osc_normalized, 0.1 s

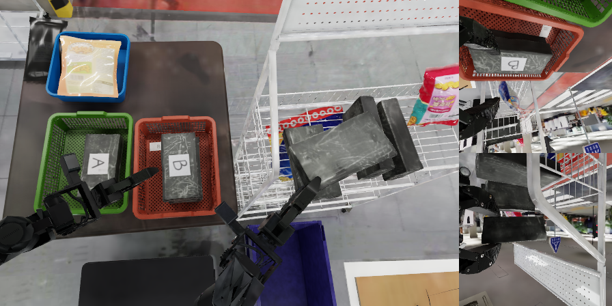R 315 -477 223, 71 -70 7, -5 4 100, 48. L 401 -85 28, 47 -74 -49, 2 -54 84, 78. Camera 171 -218 867, 32 -10 -94, -5 -99 9

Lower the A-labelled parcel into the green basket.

[-0.026, 0.051, 0.069, -0.006, -0.011, 0.048, 0.94, 0.003, 0.009, 0.026, -0.021, -0.009, 0.022, -0.60]
